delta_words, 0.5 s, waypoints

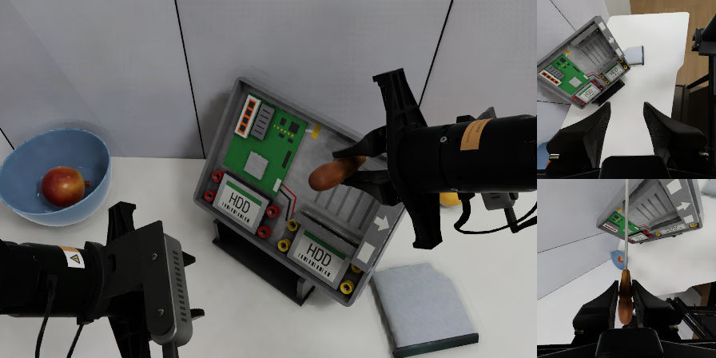R 78 387 313, -61 64 46, 26 72 -65, 20. L -96 474 220, 57 76 31, 23 22 -95, 51. Camera 774, -2 79 61, 100 2 0

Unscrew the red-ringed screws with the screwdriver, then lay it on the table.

R left 81 down 105 near 41 tipnear 27 cw 1 tipleft 3 close 20 L right 0 open 1
